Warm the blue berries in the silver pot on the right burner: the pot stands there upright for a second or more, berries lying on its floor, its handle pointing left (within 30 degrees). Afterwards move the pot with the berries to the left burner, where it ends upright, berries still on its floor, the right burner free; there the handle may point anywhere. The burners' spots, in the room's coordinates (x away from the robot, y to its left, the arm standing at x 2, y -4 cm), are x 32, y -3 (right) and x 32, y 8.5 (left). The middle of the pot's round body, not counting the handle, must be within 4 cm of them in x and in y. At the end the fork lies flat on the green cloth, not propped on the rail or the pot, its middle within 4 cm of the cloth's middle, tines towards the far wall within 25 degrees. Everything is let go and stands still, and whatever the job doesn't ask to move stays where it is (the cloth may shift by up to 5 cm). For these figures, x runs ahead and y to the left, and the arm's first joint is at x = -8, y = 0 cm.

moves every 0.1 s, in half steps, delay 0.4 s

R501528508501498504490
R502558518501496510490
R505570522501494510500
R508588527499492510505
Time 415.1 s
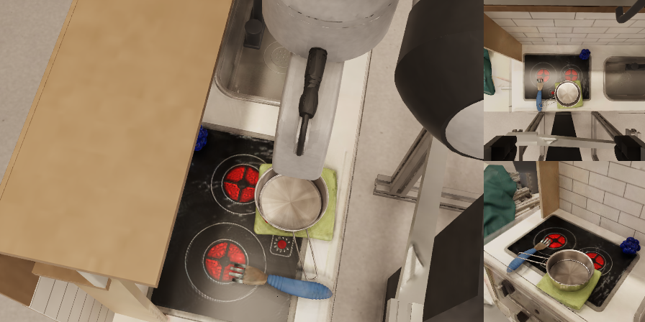C568 R520616310501600501520499598078e631529286

R505596534501492510500
R501600538502490512500
R498604541503490510500
R494606541507490509500
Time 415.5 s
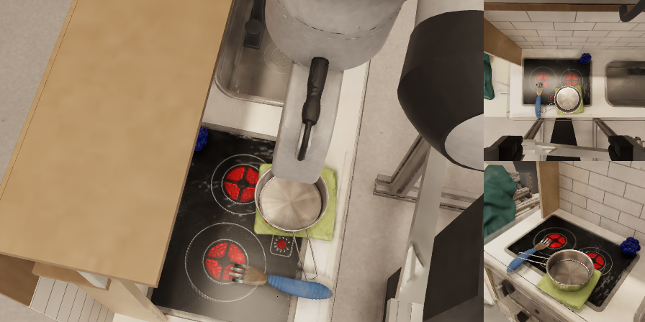C568 R519622311496600501519500598068e630528287

R490604542509490507500
R484604543509490507500
R480604543509490505500
R478604543511492505500
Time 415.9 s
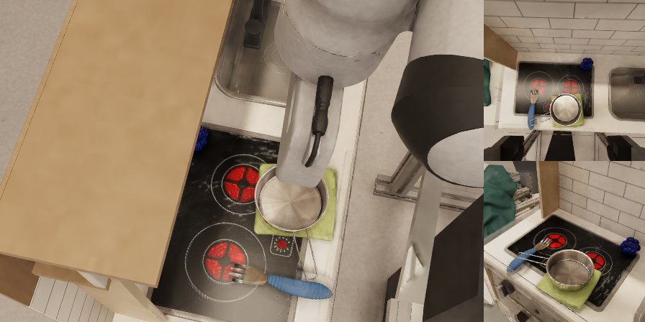C568 R518634315487599501516501599066e623526289

R474604544509492505500
R470604543507492505500
R463600541507490505500
R456598545503490506500
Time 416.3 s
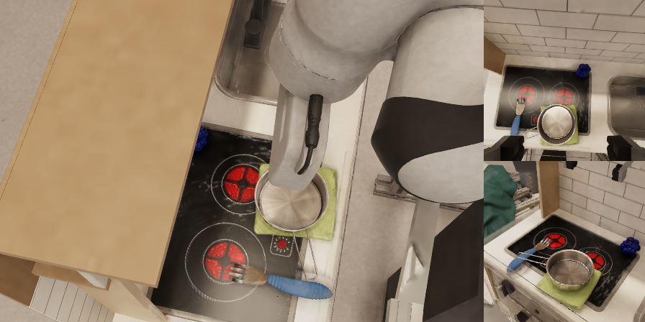C568 R515647320480598505513498599066e607523293

R448598544497490508500
R445598542493490511500e362568612
R439598543492492513500
R436600537492494513500
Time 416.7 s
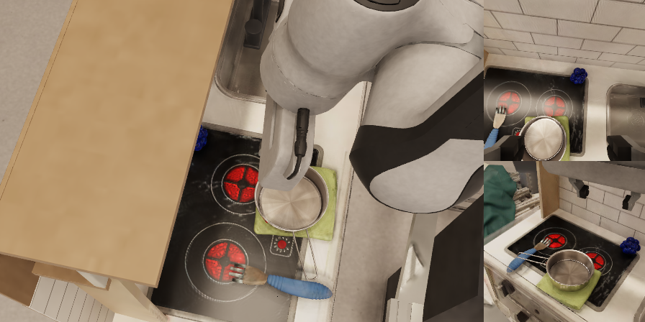C568 R512660325475597508510494599066e585524300

R437594525491492511500
R448574515495492509500
R458562518495492507500
R466548517497492506500
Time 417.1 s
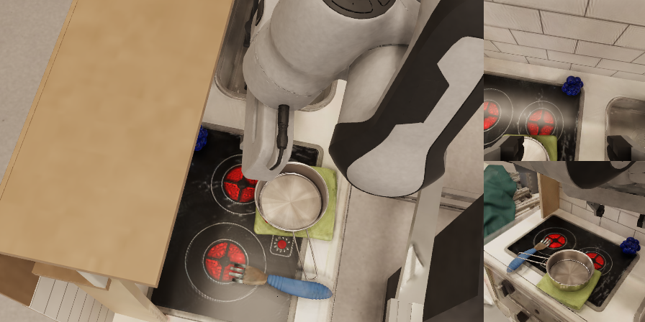C568 R506671332470595507506495600066e568531311

R470540518497492508500
R474536516497492508500
R477534511497492506500
R481530507497492505500
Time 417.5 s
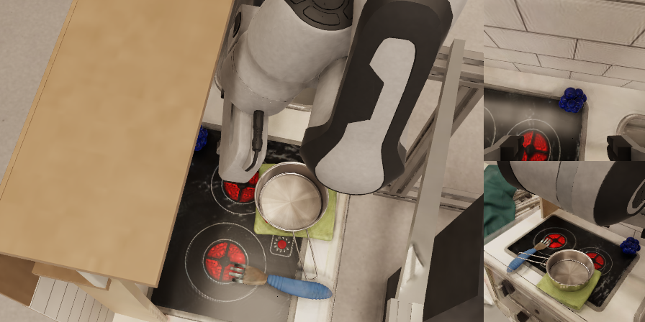C568 R498681335466594504504498600066e556540321

R480528505497494505500
R482526502497494505500
R482526502497494506500e494532541
R486524502497494506500e496530541
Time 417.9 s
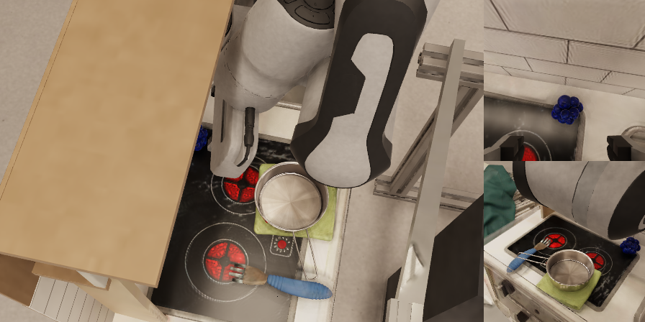C568 R495685337463593503503498600066e553545325

R490520503497496505500
R495516505
R494512503
R496510499
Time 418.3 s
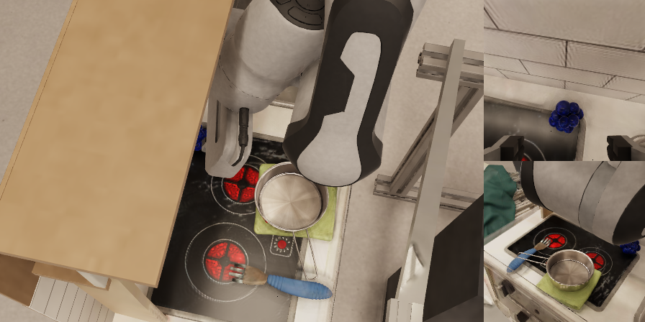C568 R493687338461592501501499600066e551548328

R496510499
R498510500
R498508502
R500506502
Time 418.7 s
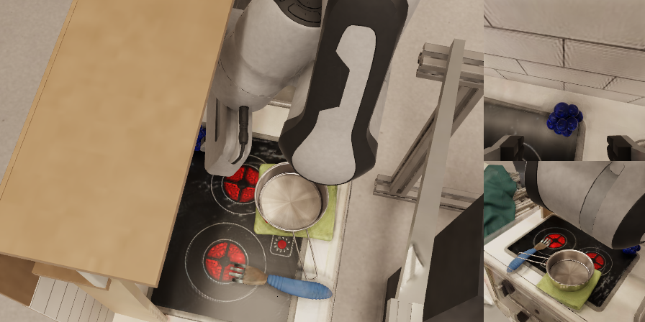C568 R492688339460592500500500600066e552549331

hold
hold
hold
hold
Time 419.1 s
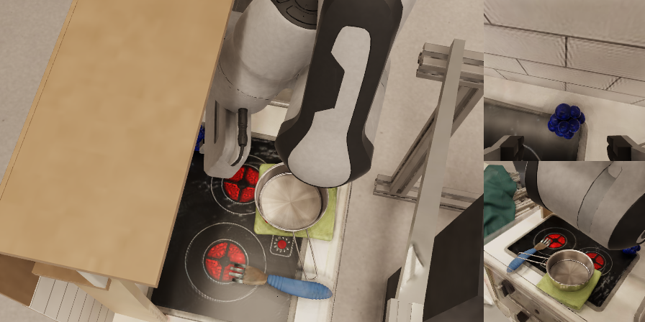C568 R492690338460592499499500600066e551550332

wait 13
R492512501499500494500
R484528502500500488500
R478540501500498488500
R476548501501498492500
R480552503
R487556506
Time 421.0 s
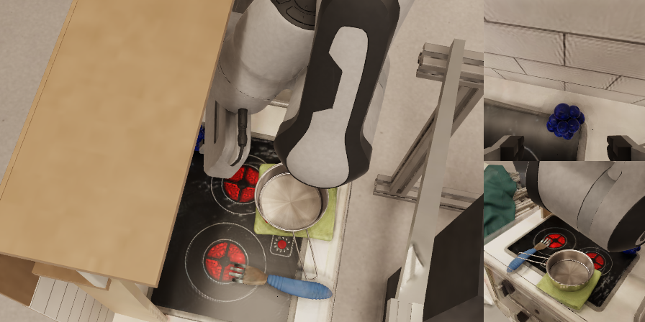C568 R492690339461592499500501600066e551551332

R491554507
R491546507
R491538507
R493532507
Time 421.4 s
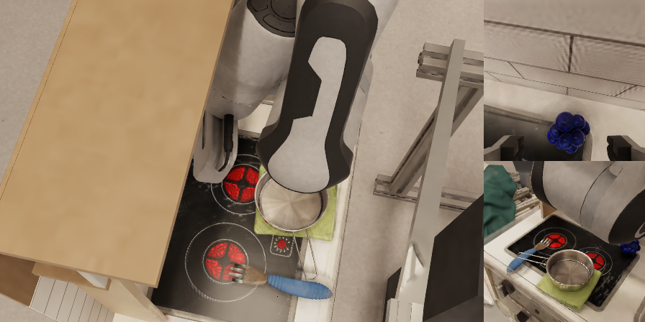C568 R489693338463593499500500600066e548553331

R493528507
R495526507
R497522506
R499520506
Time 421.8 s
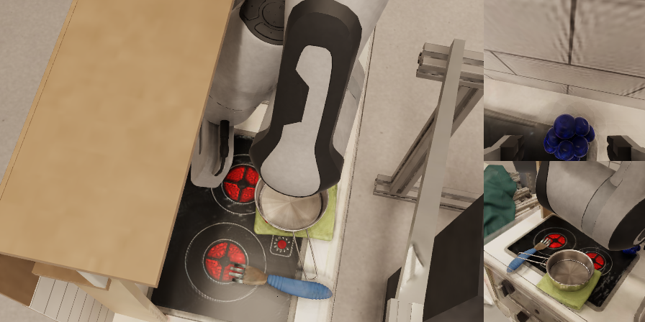C568 R488697338464593499499501600066e545556332

R499520506
R499518506
R499518504500500500495
R498514502500500500495
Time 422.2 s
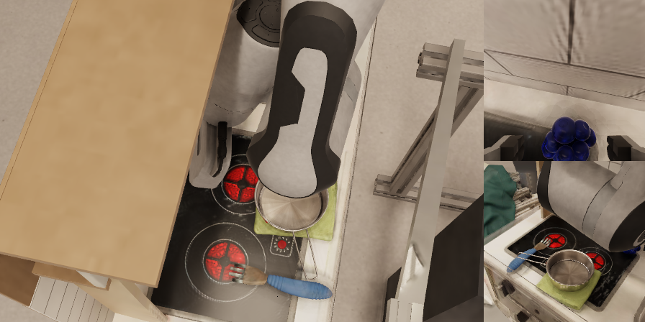C568 R487698338464593499499501600066e544557332

R498508500500500500494
R498502500500500500494
R498496500500500500494
R500494500500500500494
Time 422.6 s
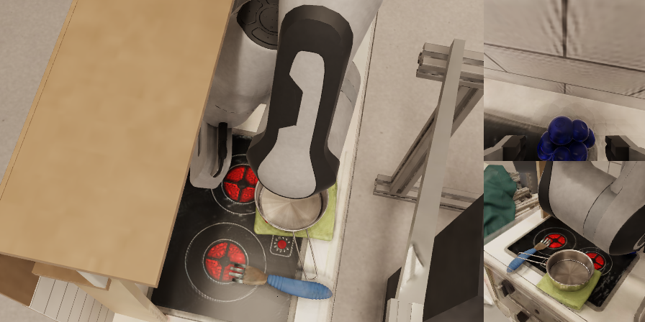C568 R487700339465594499500501600060e543559332

R502494500500500500494
R502494500500500500494
R502494500500500500495
R502494500500500500495
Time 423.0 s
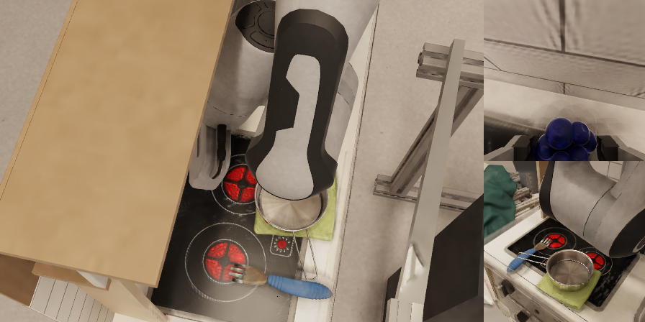C568 R487702339464593499499500600048e543560333

R510476499500500500507
R516456500
R528424498
R542398496
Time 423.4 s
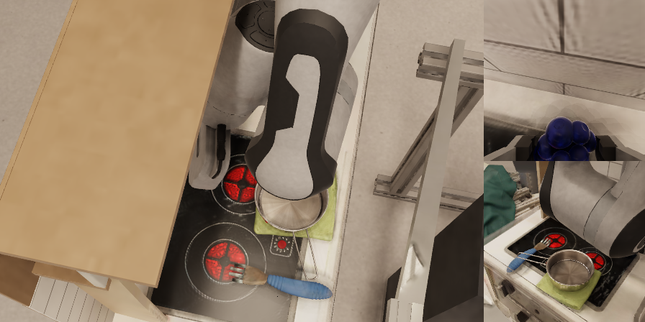C568 R487702339464593499499500600047e543560332

R542412494
R537438491497498494500
R529466488495498495500
R518486487495498495500
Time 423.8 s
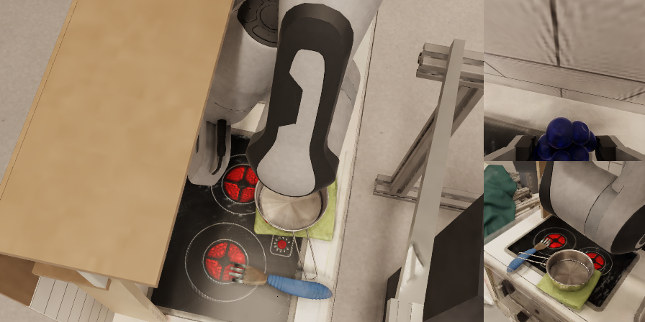C568 R487697340463593501500499600047e545557332

R514494486495498497500
R511496488495498497500
R509496491
R505494495
